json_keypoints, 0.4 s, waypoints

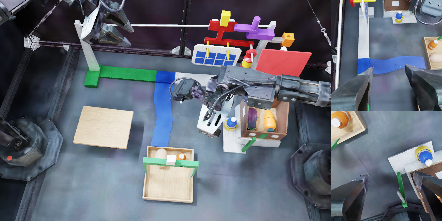R 76 -98 161, -2 -7 -100, 92 -40 1, 58. L 230 150 318, 0 -76 -65, -100 -1 1, 41. Camera -230 25 838, 44 2 -90, 9 -100 2
{"right": {"points": [78.4, -90.0, 280.3, 40.2, -83.0, 160.2, 111.8, -114.0, 161.0]}, "left": {"points": [229.9, 241.4, 395.4, 199.0, 149.8, 318.1, 260.1, 150.3, 317.3]}}

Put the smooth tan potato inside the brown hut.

{"right": {"points": [65.4, -23.6, 263.4, 32.4, 9.1, 145.8, 65.1, -63.3, 143.4]}, "left": {"points": [229.8, 241.3, 395.4, 198.9, 149.8, 317.9, 260.1, 150.3, 317.1]}}
